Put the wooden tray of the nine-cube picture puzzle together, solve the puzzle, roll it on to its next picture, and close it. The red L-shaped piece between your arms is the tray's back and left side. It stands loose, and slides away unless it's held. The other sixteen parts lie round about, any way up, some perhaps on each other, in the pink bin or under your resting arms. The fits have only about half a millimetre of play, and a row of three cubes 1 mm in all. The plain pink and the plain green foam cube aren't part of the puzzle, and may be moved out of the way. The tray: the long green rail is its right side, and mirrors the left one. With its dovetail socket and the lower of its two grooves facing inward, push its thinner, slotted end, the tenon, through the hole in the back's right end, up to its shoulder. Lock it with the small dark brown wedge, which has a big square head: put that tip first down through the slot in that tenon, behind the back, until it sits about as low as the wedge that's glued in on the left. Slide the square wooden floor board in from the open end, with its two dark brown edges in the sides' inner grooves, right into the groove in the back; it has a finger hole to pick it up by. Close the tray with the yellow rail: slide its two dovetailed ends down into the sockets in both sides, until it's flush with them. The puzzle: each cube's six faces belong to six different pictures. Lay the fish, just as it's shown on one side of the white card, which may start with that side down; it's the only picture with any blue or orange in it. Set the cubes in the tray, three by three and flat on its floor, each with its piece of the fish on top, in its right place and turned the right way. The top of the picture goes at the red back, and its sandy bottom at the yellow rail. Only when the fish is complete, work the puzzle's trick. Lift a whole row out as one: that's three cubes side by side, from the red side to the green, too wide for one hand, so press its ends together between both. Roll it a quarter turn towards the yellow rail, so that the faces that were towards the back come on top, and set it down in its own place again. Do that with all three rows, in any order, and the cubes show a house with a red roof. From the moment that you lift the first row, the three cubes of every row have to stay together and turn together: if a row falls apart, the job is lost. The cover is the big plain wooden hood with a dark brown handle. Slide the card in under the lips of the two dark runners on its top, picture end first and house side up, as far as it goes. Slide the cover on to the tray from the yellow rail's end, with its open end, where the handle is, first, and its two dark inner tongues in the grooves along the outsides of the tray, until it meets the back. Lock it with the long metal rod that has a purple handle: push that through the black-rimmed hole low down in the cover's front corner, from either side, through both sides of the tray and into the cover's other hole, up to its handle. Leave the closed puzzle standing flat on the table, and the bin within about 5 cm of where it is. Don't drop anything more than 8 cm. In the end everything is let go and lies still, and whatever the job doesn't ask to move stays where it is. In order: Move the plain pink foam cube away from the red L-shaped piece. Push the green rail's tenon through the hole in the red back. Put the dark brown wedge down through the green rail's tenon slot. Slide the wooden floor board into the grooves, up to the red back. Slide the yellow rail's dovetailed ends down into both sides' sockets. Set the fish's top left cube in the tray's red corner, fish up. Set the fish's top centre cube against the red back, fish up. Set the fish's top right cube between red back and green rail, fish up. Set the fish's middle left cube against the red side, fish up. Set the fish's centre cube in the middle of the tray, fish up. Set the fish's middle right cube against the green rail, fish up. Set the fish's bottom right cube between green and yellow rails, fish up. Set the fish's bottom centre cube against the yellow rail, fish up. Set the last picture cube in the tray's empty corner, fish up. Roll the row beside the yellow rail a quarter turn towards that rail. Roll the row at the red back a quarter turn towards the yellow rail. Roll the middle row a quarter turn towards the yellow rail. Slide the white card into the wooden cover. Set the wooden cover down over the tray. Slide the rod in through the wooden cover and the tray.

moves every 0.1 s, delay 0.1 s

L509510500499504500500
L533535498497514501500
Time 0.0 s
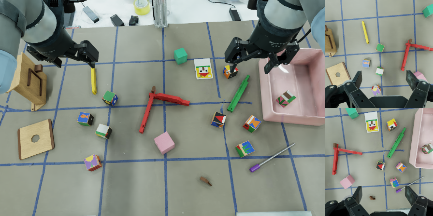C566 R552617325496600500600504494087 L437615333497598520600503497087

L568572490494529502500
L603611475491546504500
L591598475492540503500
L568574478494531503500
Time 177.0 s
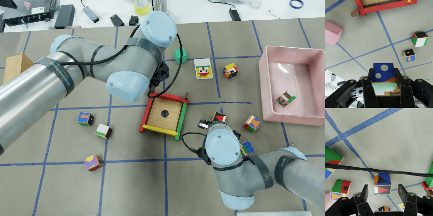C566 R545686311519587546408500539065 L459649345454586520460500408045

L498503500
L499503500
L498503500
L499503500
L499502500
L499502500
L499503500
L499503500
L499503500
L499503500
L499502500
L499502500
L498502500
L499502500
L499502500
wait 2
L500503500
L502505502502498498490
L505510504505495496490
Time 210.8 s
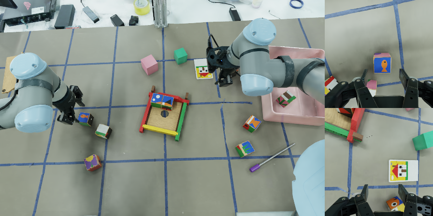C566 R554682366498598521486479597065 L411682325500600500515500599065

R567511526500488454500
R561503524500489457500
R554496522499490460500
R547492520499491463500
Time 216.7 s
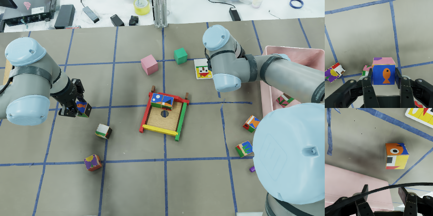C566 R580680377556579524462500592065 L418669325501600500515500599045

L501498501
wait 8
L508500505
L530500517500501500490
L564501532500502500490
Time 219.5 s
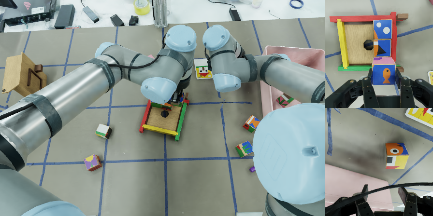C566 R580680377556579524462500592065 L509677337500600500525500597045

L504503499
L502502499
L501502499
L500502499
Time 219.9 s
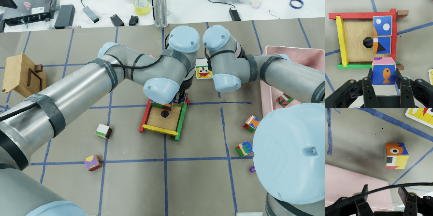C566 R580680377556579524462500592065 L510677337500600499525501597045

L500502499
L500502499
L500502499
L500502499
L500502499
L500502500
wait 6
L499510500
L498529501
L498538500
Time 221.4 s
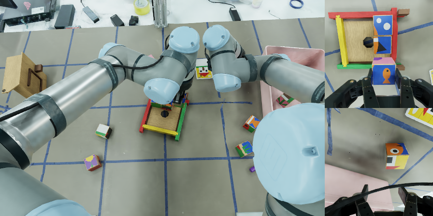C566 R580680377556579524462500592065 L510679337500600499525501597045

L498535500
L498525499
L499514499
L499507499
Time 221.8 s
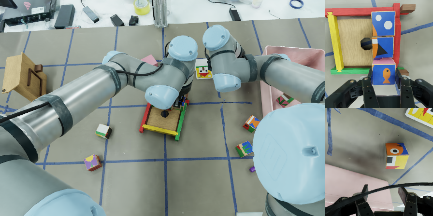C566 R580680377556579524462500592065 L509687337500600499525501597045

L499504500
L499502500
hold
hold
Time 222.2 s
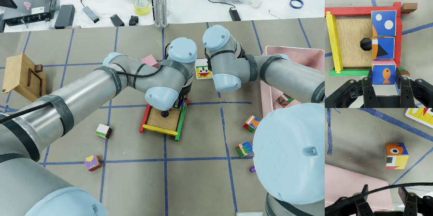C566 R580680377556579524462500592065 L509688337500600499525501597045

hold
L499501500
L498501501
L496501501
L495502502
L494502502
L495502502
L496501502
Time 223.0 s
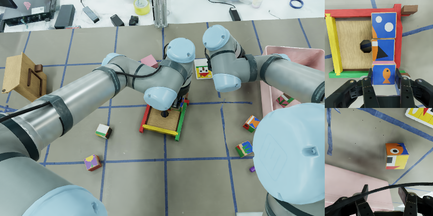C566 R580680377556579524462500592065 L508688337500600499525501597045

L498501501
hold
L500502500
L500502500
L500503500
L500504500
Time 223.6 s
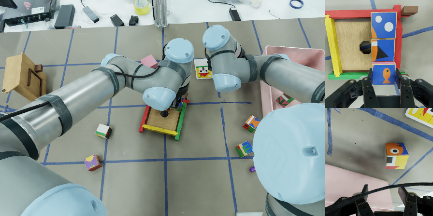C566 R580680377556579524462500592065 L507689338500600499525501597045

L500504500
L500503500
L500503500
L500503500
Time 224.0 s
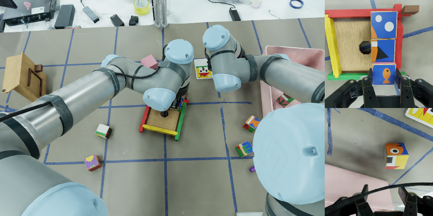C566 R580680377556579524462500592065 L507690338500600499525501597045

L500503500
L500504500
L500504500
L500504500
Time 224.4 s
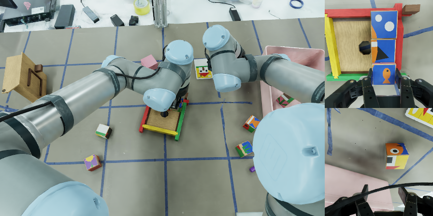C566 R580680377556579524462500592065 L507691338500600499525501597045

L500504500
L500503500
L500502500
hold
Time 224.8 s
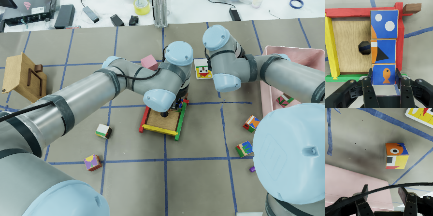C566 R580680377556579524462500592065 L507692338500600499525501597045

hold
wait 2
L500500500501500499514
L500500500501500499505
L500500500501500500505
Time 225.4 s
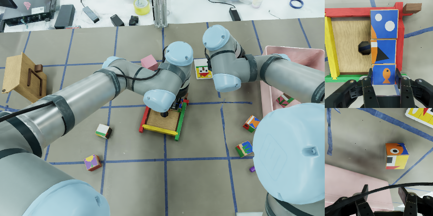C566 R580680377556579524462500592065 L507692338501600500525500597045

L500500500500500500505
L500500500500500500505
hold
hold
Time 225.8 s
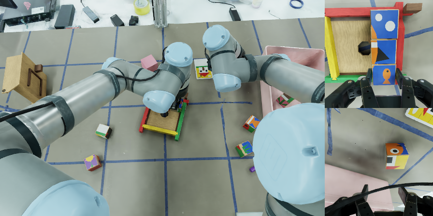C566 R580680377556579524462500592065 L507692338501600500525500597050

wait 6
L500486500
L500474500
L500462500
L500454500
L500461500500500500515
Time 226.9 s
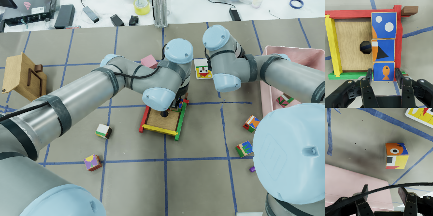C566 R580680377556579524462500592065 L507686338501600500525500597050

L500469500500500500515
L500480500500523500515
L500488500501546500515
L500494500501568500500
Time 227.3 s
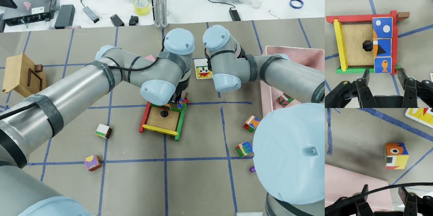C566 R580680377556579524462500592065 L507679338501600499534500594065

L500497500501583500500
L500498500501590500500
L501499500501594500500
L501499500501574500500
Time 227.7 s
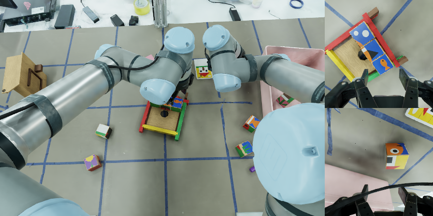C566 R580680377556579524462500592065 L507679338500600500585500553065

L501499500500553500500
L501499500500534500500
L501499500500518500500
L501499500500509500500
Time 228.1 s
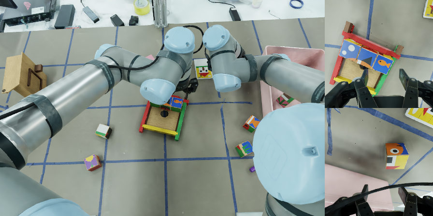C566 R580680377556579524462500592065 L507678338500600500599500512065

L500500500500504500500
hold
hold
L498501498500501501500
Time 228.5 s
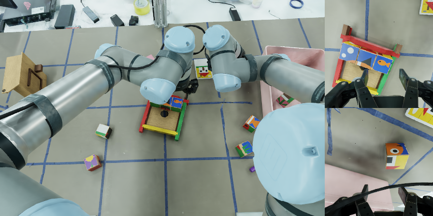C566 R580680377556579524462500592065 L507678338500600499600500510065

L491503494499504502500
L479506488498509505500
L465510480496514508500
L450513472494520511500
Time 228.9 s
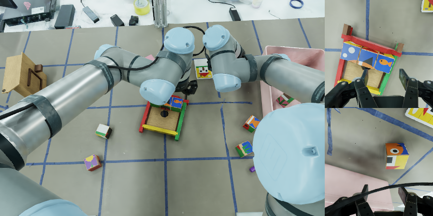C566 R580680377556579524462500592065 L503680335497600498600503503065

L438516463492525513500
L427518455489530515500
L418518447486535516500
L411518441483538517500
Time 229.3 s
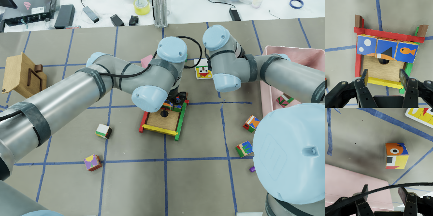C566 R580680377556579524462500592065 L486684326484598492597514479065

L407516435480540517500
L405514431478542516500
L406511429475542515500
L409508428473541514500
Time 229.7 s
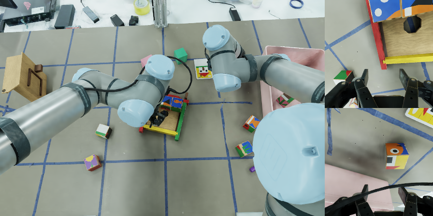C566 R580680377556579524462500592065 L467687312469594485584520449065

L415506430473539512500
L422504433473536511500
L430502439474532509500
L441500446476528507500
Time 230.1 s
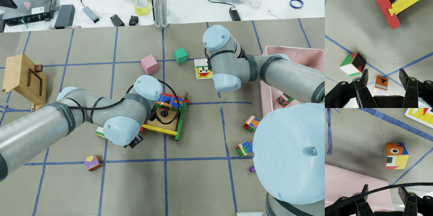C566 R580680377556579524462500592065 L445688294452584477558511420065

L452499456480522505500
L465499467485516504500
L478499478490510502500
L487500487495506501500
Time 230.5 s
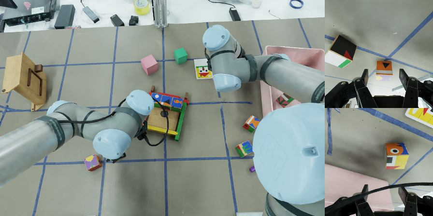C566 R580680377556579524462500592065 L436688286445579473546502411065

L493500493497503501500
L496500496
L498500498
hold
